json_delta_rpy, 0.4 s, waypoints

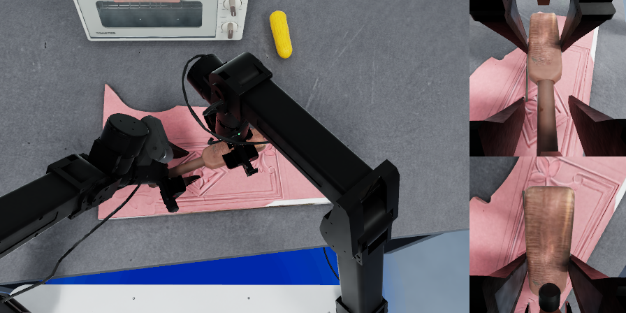R 316 -67 103, -1 -1 -100, -93 -38 2, 45. L 283 9 98, 27 -73 -63, -93 -36 2, 51. Camera -3 -4 850, 38 -9 -92, -3 -100 9

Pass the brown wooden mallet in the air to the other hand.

{"right": {"position": {"x": -0.2, "y": 0.1, "z": -0.2}, "rotation": {"roll": 0.0, "pitch": 0.0, "yaw": -0.1}, "grip": 0.00}, "left": {"position": {"x": 8.2, "y": -11.0, "z": -10.0}, "rotation": {"roll": -0.4, "pitch": -0.7, "yaw": 1.0}, "grip": 0.09}}
